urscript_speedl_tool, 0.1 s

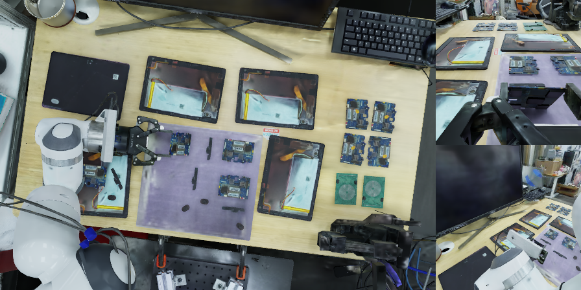R -134 1026 -4, 98 18 -10, -11 2 -99, 65. Camera 1103, 0 100 -1, 100 0 0

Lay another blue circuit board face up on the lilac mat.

speedl(in_tool([-0.082, 0.001, -0.020, 0.03, -0.35, 0.01]), a=5)
rq_move(124)
